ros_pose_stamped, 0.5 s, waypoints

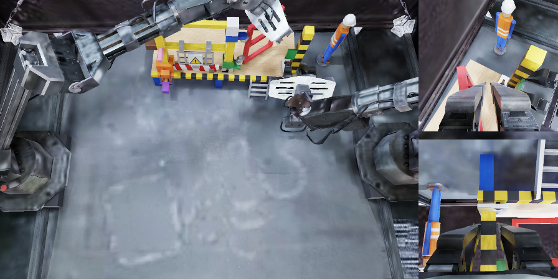R 245 -214 96, 86 -5 -51, 6 100 -1, 20. L 286 -157 210, 27 -62 -74, -91 -41 0, 4. Camera -177 20 787, 31 -1 -95, -3 -100 0
right_pose: {position: {x: 0.2445, y: -0.2143, z: 0.0964}, orientation: {x: 0.022, y: 0.870, z: -0.018, w: 0.493}}
right_gripper: {position: 0.0196}
left_pose: {position: {x: 0.2862, y: -0.1570, z: 0.2096}, orientation: {x: 0.783, y: -0.506, z: 0.303, w: 0.198}}
left_gripper: {position: 0.0037}

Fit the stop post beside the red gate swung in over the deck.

right_pose: {position: {x: 0.2448, y: -0.2150, z: 0.1117}, orientation: {x: 0.029, y: 0.868, z: -0.010, w: 0.496}}
right_gripper: {position: 0.0000}
left_pose: {position: {x: 0.2861, y: -0.1568, z: 0.2095}, orientation: {x: 0.784, y: -0.505, z: 0.302, w: 0.198}}
left_gripper: {position: 0.0029}
